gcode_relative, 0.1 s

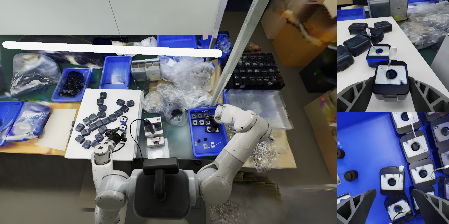R 393 -360 76, 4 10 -99, 94 -34 0, 55. L 393 286 130, 80 -29 -53, -34 -94 1, 44. Camera -21 -28 1197, 45 -1 -89, -5 -100 -1

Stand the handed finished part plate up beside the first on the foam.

T1 G91 G1 X-0.5 Y0.0 Z-6.8
T2 G91 G1 X0.0 Y-0.1 Z-2.6 A0.0 B0.0 C0.0 S29.9
